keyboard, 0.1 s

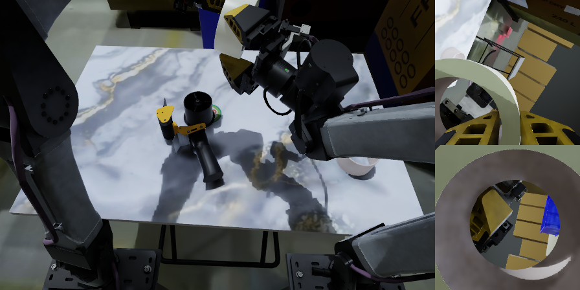R 17 277 413, -73 -21 64, -7 97 24, 92. L 21 229 473, 92 39 9, 31 -83 46, 15. Camera 565, -1 83 56, 100 1 0

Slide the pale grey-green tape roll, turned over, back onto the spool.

R> f1 s2 z3 L> x15
